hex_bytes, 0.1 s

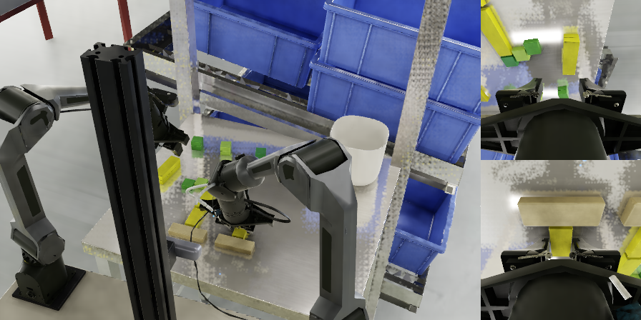R -4 866 857, 13 92 36, -95 0 32, 30. L -185 781 1041, 19 91 37, -89 0 45, 54. Camera 887, 0 62 78, 100 1 0

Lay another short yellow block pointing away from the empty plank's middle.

7C77FD7757B27CA81F8267F68388887F08EA8085F9
